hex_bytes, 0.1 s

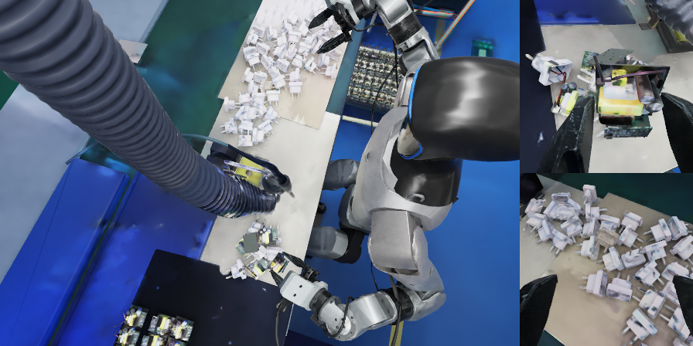R 149 584 572, -78 59 -18, -17 7 98, 82. L 46 662 1, -63 49 60, 57 -22 79, 43. Camera 758, 0 95 32, 100 0 0

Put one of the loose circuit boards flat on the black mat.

80080080080080080000081877E7E580F7B8848FFF
